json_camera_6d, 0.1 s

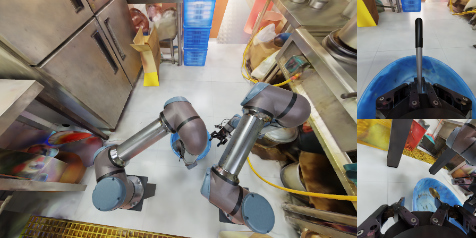R 310 217 1029, -58 75 32, -81 -55 -19, 88. L 128 123 1100, 12 -1 99, 98 14 -12, 18. Camera 1208, -4 -50 -87
{"right": {"position": [0.310, 0.217, 1.029], "rotation": [-0.031, 0.371, -0.928, -0.810, -0.553, -0.194], "gripper": 0.088}, "left": {"position": [0.128, 0.123, 1.100], "rotation": [0.136, -0.990, -0.027, 0.983, 0.139, -0.117], "gripper": 0.018}}

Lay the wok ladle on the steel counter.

{"right": {"position": [0.310, 0.217, 1.029], "rotation": [-0.031, 0.372, -0.928, -0.811, -0.552, -0.194], "gripper": 0.088}, "left": {"position": [0.129, 0.117, 1.091], "rotation": [0.135, -0.990, -0.029, 0.983, 0.137, -0.121], "gripper": 0.000}}
